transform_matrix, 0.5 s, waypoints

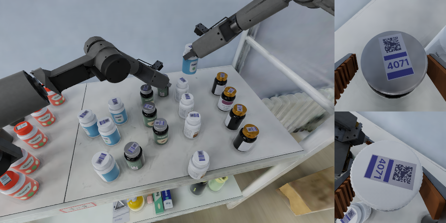R 662 -76 195, 44 56 -71, 78 -62 0, 50. L 685 23 67, 53 -48 -70, -67 -74 0, 62. Base. Head 0 49. Camera 185 1 453, 66 0 -75, 1 -100 0
right matrix: 0.439 0.785 0.437 0.662 0.552 -0.620 0.558 -0.076 0.708 -0.004 -0.706 0.195; gripper: 0.050
left matrix: 0.519 -0.673 0.526 0.685 -0.475 -0.739 -0.477 0.023 0.711 -0.002 -0.704 0.067; gripper: 0.062
base: 0.000 0.000 0.000
head: 0.000 0.852

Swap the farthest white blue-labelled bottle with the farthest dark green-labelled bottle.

right matrix: 0.439 0.786 0.436 0.662 0.553 -0.619 0.558 -0.076 0.709 -0.004 -0.706 0.195; gripper: 0.037
left matrix: 0.516 -0.679 0.522 0.678 -0.479 -0.734 -0.481 0.024 0.710 -0.002 -0.705 0.112; gripper: 0.061
head: -0.001 0.853
